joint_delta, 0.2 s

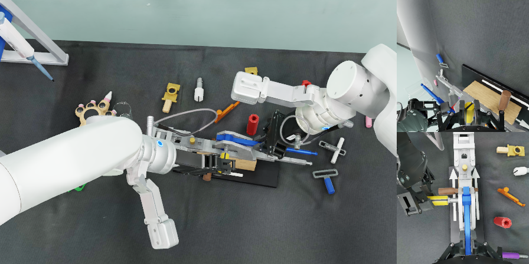R joints 86 20 -107 -54 51 23 55, 545 -41 116, 4 49 -87, 99 -11 -1, 9. L joints -87 39 116 -82 29 -30 -4, 488 31 110, 18 -70 -69, 9 71 -69, 14. Camera 141 45 955, 45 4 -89, 8 -100 0

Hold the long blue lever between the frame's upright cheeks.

R500500500500500500500491 L501496499506500498502486
